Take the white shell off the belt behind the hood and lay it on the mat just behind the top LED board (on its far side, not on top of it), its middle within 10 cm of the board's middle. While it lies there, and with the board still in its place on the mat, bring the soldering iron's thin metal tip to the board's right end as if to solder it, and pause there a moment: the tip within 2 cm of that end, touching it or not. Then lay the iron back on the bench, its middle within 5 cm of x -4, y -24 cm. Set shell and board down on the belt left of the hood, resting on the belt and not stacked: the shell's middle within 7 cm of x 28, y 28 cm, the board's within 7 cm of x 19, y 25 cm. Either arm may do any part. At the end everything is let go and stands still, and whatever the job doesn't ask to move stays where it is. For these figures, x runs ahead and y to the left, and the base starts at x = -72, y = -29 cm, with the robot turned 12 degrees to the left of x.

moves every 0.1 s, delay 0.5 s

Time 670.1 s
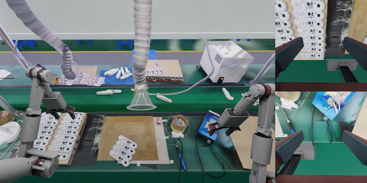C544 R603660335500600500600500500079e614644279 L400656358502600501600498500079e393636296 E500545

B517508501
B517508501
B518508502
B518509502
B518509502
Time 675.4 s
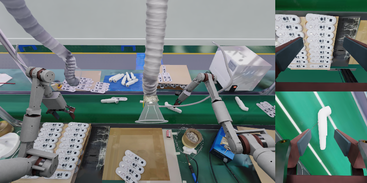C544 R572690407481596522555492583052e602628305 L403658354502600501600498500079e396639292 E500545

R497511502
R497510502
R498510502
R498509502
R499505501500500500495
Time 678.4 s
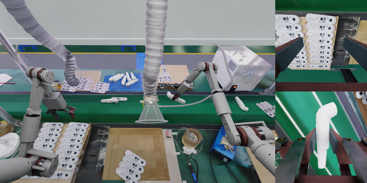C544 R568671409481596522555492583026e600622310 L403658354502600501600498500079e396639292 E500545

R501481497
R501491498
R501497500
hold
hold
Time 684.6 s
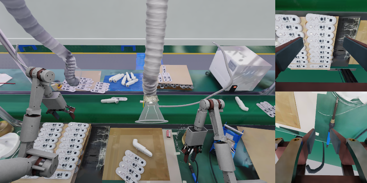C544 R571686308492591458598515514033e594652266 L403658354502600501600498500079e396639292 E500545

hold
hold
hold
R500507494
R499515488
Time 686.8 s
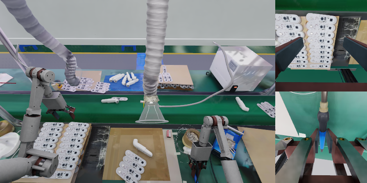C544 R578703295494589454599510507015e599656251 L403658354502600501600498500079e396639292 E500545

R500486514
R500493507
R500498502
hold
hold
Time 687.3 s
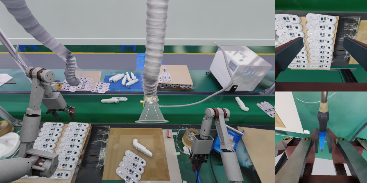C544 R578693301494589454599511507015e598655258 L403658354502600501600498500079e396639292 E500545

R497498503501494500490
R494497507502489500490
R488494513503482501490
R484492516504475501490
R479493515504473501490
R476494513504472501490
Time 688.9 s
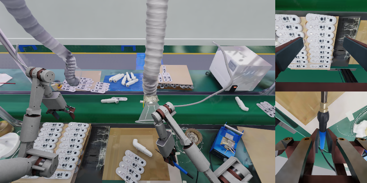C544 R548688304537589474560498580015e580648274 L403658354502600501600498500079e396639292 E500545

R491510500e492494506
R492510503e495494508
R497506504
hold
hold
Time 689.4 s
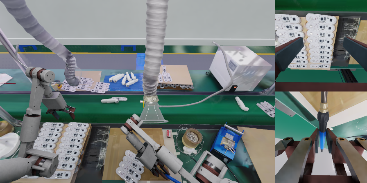C544 R539690291562569463555497584015e561643275 L403658354502600501600498500079e396639292 E500545

hold
hold
hold
hold
hold
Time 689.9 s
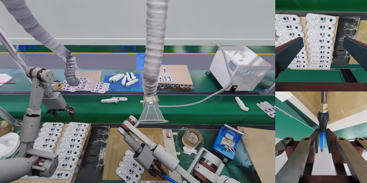C544 R536693292562569462554496584015e560641277 L403658354502600501600498500079e397639291 E500545

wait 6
R505494498 L509503497501506500500
R511489497 L519506495501511499500
R513495507501492508490 L533511492502519498492
R512503517501484516490 L543513490503526498492
R518507519502481518490 L548515487502529498489
R522509519503481518490 L548515487502529498494
R531511512502486512490 L549516487503529498492
R537511506501491506490e550508498 L549516487503529498495e508508489
R539510500500493503490e547506495 L549515487503530498492e508506492
R540510497501495502490 L550515487503529498494
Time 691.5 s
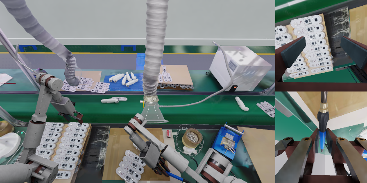C544 R541691296556578472540503591015e570645277 L418663350505600504595497468071e398642287 E500545

R538510495501496502490 L548515487503529498491
R536509495500496501490 L547515487503530498494
R525508497 L546515488503529499493
R518508498500498500490 L548515487503529498500
R509509498 L549515488505529498500
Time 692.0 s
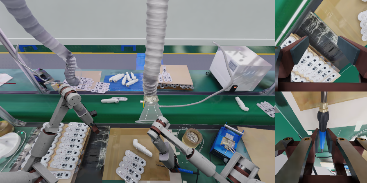C544 R558697301546588486519506598015e595649276 L445670344512599506563497422059e401646283 E500545

R503510499 L550515488506528498500
R500506500 L550515488506528498500
L550514488506529498500
L544513489505526498500
L539511491505523499500e524502498
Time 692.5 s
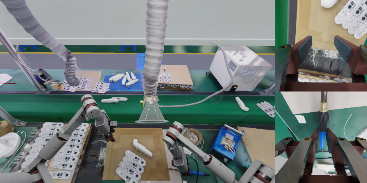C544 R571701299545589489513506599015e610651271 L471679337519598503511501401049e403645284 E500545

L527508494503516499500e524505492
L520505494501510499500
L509503498501504500500
L503501499e504502497
hold
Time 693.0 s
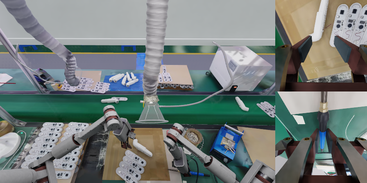C544 R572703299545589489513505599015e610651270 L496686332525597503461513409049e408644288 E500545

hold
hold
hold
R500500500500500500519
R501499500501500500519
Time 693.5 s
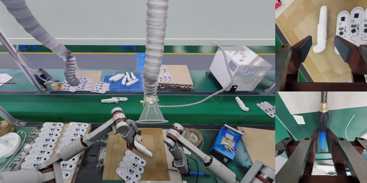C544 R572703299545589489513505599015e610651270 L503687330526597503450516415049e415645286 E500545

R497492501500500500516
R493485502 Le508505490
R486475504500500502500 Le510506489
R481466506
R475458509499501510500 L504509501500501499500
R472453510497502517500 L507518502501502499500
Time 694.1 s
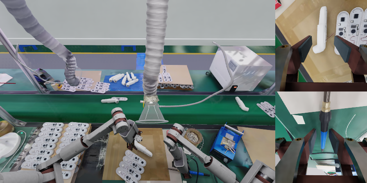C544 R572702299545588489513506599031e610651270 L503687330526597503450516415049e415645286 E500545

R482450512496503518500 L507521501502502499495e503506487
R489449513496502518500 L507521501502502499495e505507486
R497459512498502514500 L506517498
R501465510498502512500 L504514500
R502475506499501508500 L503512500
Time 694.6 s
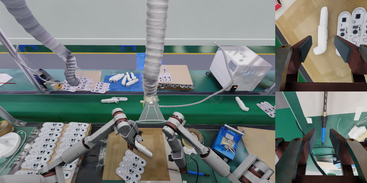C544 R562686301536592487513509599032e603649277 L505690331527596503449517416049e418646283 E500545

R502483505500501505500 L503511500
R501492503 L502506500500500500495e505502494
R500498501 L500502500500500500495e505502495
L500500500499500500490
L500500500500500500490
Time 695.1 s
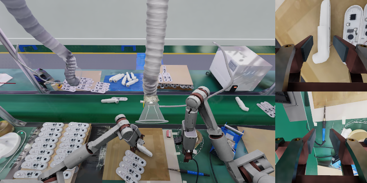C544 R559664306510597480512519597032e600645284 L507699331528596504447519417044e419648278 E500545

L500500500500500500490
L500501499500500500490
L500500500500500500490
L500500500500500500490
L500500501500499500495
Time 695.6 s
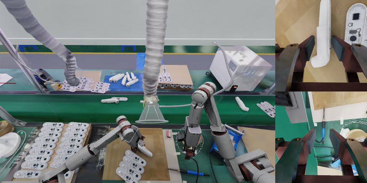C544 R559661307506598480513519597032e600644285 L508701331528596504447519417035e420649277 E500545

L500500500500500500495
L500493500500500500495
L500486500500500500505
L498480500
Re506498504 L494476500
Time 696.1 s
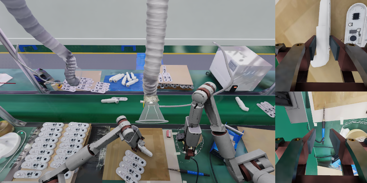C544 R559661307506598480513519597032e600644285 L508701331528596504447519417028e420649277 E500545

Re506497504 L495481501
L497487501
L498494500
hold
hold
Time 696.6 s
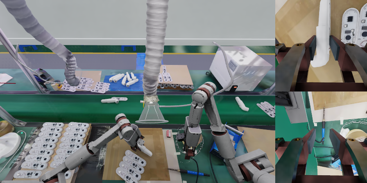C544 R559661307506598480512519597032e600644285 L507695330527596503447518417028e420649278 E500545

hold
L493499506500498500500
L485499512501496499500
L472499523502492499500
L462499531502490499500
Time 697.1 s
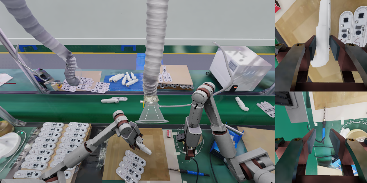C544 R559660306507598480512520597032e601643286 L506691331528596504447519417028e420648279 E500545

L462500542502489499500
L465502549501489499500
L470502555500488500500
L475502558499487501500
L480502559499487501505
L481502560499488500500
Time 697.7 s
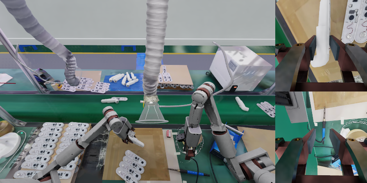C544 R559660306507598480512519597032e601643286 L493690342528595509458521412028e414648280 E500545

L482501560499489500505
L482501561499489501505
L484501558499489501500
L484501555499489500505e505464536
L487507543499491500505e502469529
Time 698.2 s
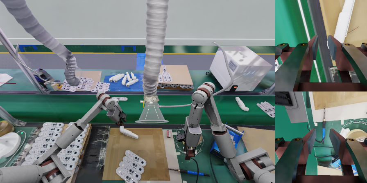C544 R559660306507598480512519597032e601643286 L479692371525596515479520404020e412641291 E500545

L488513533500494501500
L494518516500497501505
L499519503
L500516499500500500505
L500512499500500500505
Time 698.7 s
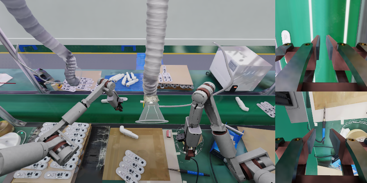C544 R559660306507598480512519597032e601643286 L471694401522596518498518402012e416626308 E500545

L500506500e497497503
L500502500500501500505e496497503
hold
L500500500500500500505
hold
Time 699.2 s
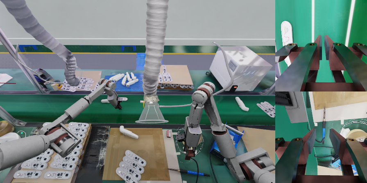C544 R559660306507598480512519597032e601643286 L469702408520596519503519402004e418621312 E500545

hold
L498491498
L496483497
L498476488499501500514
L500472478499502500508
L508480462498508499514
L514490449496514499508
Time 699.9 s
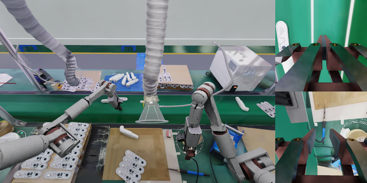C544 R559660306507598480512519597032e601643286 L469703407520596518502518402000e417622312 E500545

L516495445495516499518
L517495446495516499513
L516496448496514500518
L516496449496514499511
L513497456497512499513
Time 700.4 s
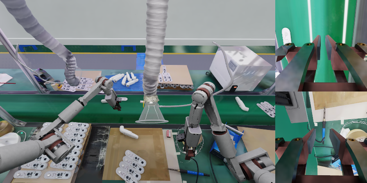C544 R559660306507598480512519597032e601643286 L470691395522596514494516401013e411626308 E500545

L510497465498509499508
L508499475498506500508
L506499484498504500500
L502499493
hold
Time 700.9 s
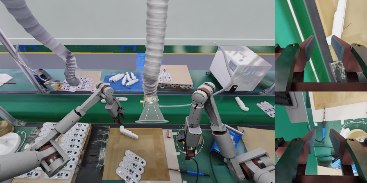C544 R559660306507598480512519597032e601643286 L479688367526597499467508406038e409634301 E500545

hold
hold
L502507499
L505514497501501500500
L506519496
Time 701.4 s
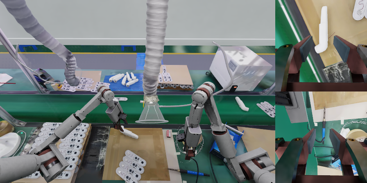C544 R559660306507598480512519597032e601643286 L481687358526597494459506409046e408636298 E500545

L507521496500502500500
L505517497
L504512498
L503511499
L503511499
L502510499
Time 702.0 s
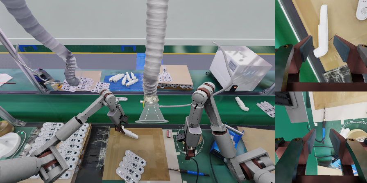C544 R559660306507598480512519597032e601643286 L483693357526596495458507410046e409638296 E500545

L502509499
L501505499500500500495
L501501499500500500495
L500500500500500500490
L500500500500500500490
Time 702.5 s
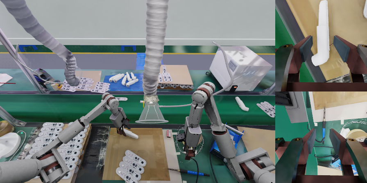C544 R559660306507598480512519597032e601643286 L485699356526596495457506410046e410639295 E500545

L500500500500500500490
L500500500500500500490
L500500500500500500490
L500501500500500500490
L500501500500500500490
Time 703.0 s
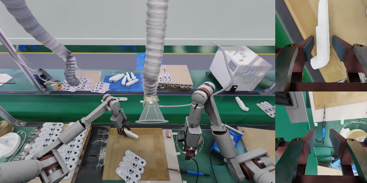C544 R559660306507598480512519597032e601643286 L486701356526597495457506410037e410639294 E500545

L500500500500500500495
L500500500500500500495
L500493500500500500495
L500486500500500500505
L497480501
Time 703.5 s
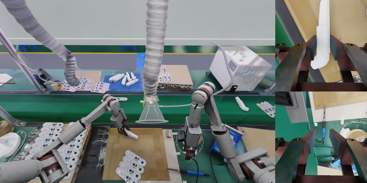C544 R559660306507598480512519597032e601643286 L486701356526597495457506410026e410639294 E500545

L494476502
L495481503
L497488502
L498494501
hold
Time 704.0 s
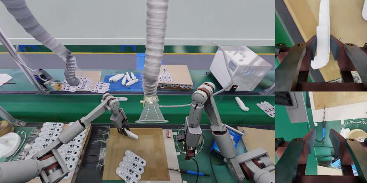C544 R559660306507598480512519597032e601643286 L486698355525597494457506410026e410639295 E500545

hold
hold
L498500508500498500500
L495501516500496500500
L491500531500492500500
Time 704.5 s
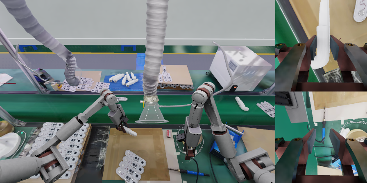C544 R559660306507598480512519597032e601643286 L484691356526597494456506410026e409637297 E500545

L488500543500489501500
L485499552500487501500
L484499556500486500500
L484498557501484500500
L484499557500484500500
L485501553500487500500
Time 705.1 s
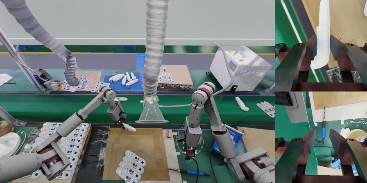C544 R559660306507598480512519597032e601643286 L481691365526597496464506407026e410634300 E500545

L486500549500489500500
L490511533500494500500
L495521519
L498523506
L500519500
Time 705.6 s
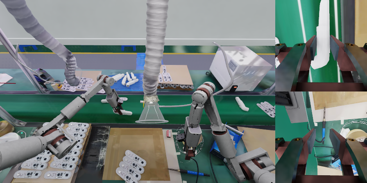C544 R559660306507598480512519597032e601643286 L473692394525597503491506401026e415621313 E500545

L501513500
L501510499
L500505499e497496503
Le496497503
L498501500
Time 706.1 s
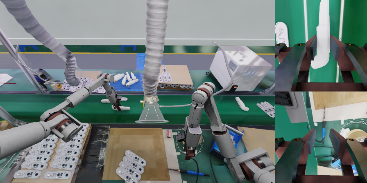C544 R559660306507598480512519597032e601643286 L469701407525597505499506400026e421608321 E500545

hold
hold
L499500501499499500522
L499500501499498499522
L499492500500499500516e492505498
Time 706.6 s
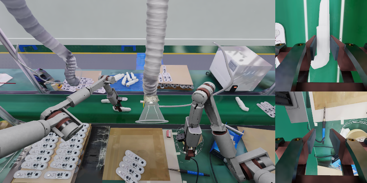C544 R559660306507598480512519597032e601643286 L470703407525597506498506400026e422606322 E500545

L500483500
L501474493
L503466487500502499500
L508477469500506499500
L513488453499509499500
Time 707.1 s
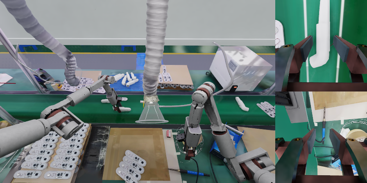C544 R559660306507598480512519597032e601643286 L469703407525597505500505400046e421606322 E500545

L516496443499511499500
L515496445499510498500
L516497442499510498500
L516498443499510499500
L516500444499511498500
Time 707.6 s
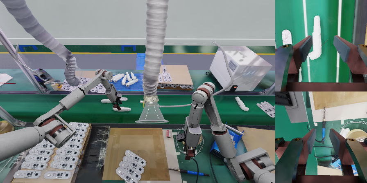C544 R559660306507598480512519597032e601643286 L472689398526596504494505400047e413615317 E500545

L516501443499511498500
L515503443499510498500
L517504443500511498500
L516505444499511498500
L515506445499510498500
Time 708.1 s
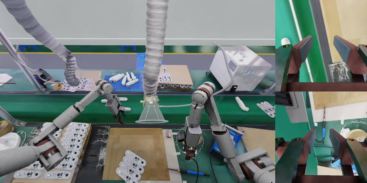C544 R559660306507598480512519597032e601643286 L480686368529596497475504403047e406631304 E500545

L512505456500508498500
L510504462499507498500
L507503474499505499500
L505502482500503499500
L502501492e504505492
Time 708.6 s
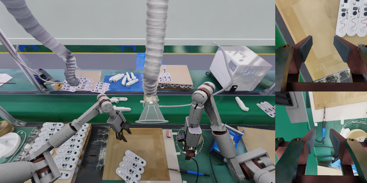C544 R559660306507598480512519597032e601643286 L489688339531595490457505410047e403640292 E500545

L500501497e505503495
hold
hold
hold
L508502495500500500495
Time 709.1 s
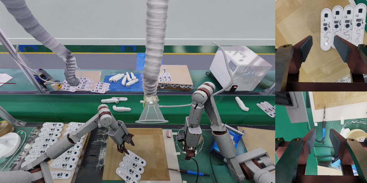C544 R559660306507598480512519597032e601643286 L492689324532594486448505414047e402645285 E500545

L515503490500500500495
L527505481500500500490
L536508475500500501490
L539508472499500500490e538510479
L540508472500500500490e539510476
L534513476499500500490
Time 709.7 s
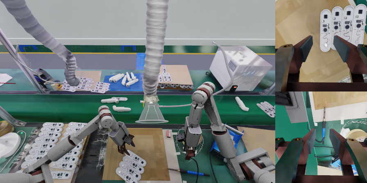C544 R559660306507598480512519597032e601643286 L494690322532594487448506414044e405646283 E500545

L525517482499501500490
L513518490500500500490
L507517494500500500490e509505484
L503513497500500500492e509505484
L502510497499500500494
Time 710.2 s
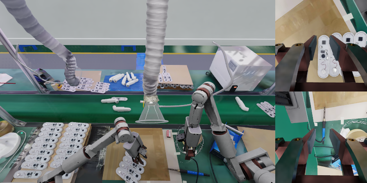C544 R559660306507598480512519597032e601643286 L513694310532594487449505414027e419650275 E500545

L494505503500500500495
L488501508500500500495
L482501511
L481500512e492502498
L479501513e492502498
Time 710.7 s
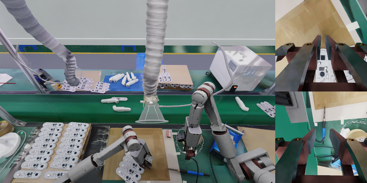C544 R559660306507598480512519597032e601643286 L518702306532594486449505414009e424652269 E500545

L480501512
L483501510
L487500508
L493493504
L499485501
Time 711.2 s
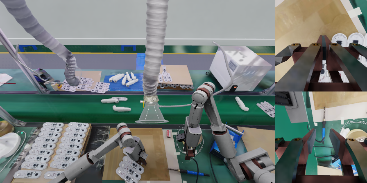C544 R559660306507598480512519597032e601643286 L511702310532594486448505415000e421652269 E500545

L490482507501500502514
L478483515502501505514
L469487522502501507532
L463491525502500507522
L466493523502500506526
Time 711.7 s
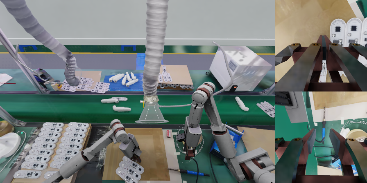C544 R559660306507598480512519597032e601643286 L505701313531594486448504414000e417652271 E500545

L471494519502500506515
L480496513501500504514
L487497509501501503507
L494499505
L499500502
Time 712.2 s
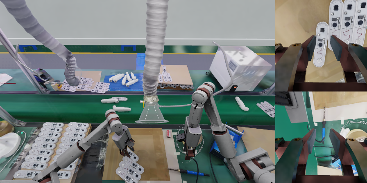C544 R559660306507598480512519597032e601643286 L491695322521597488448501415035e414649278 E500545

hold
hold
hold
L500507501502502503500
L502513503505505507500
